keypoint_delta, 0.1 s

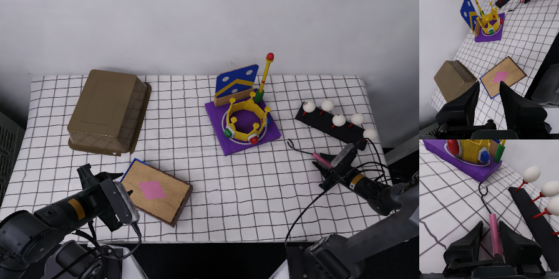R 372 829 301, -42 58 70, 67 -33 67, 29. L -188 597 155, 35 76 55, 48 36 -80, 38. Camera 850, 1 91 41, 100 -1 0

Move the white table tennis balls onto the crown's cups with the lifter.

R499502507506499505500499499 L500500500500500500500500500
